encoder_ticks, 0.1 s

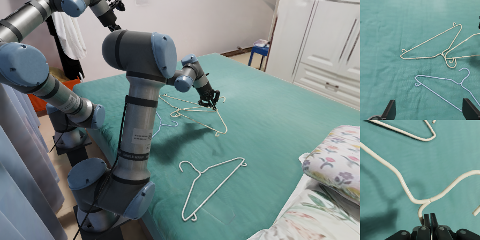R joints -54 -120 -93 -43 65 -36, 706 -37 113, 43 -22 -88, 83 -30 47, 5. L joints -45 -54 -109 -86 71 41, 373 308 432, 47 1 -88, -1 -100 -1, 88. Camera -20 -804 745, 45 69 -57, 84 -55 0
1438,683,985,1560,2787,1638,5,1532,1439,804,1070,2858,2519,88

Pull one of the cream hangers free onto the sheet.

1387,658,1076,1485,2796,1561,0,1532,1439,804,1070,2858,2519,88
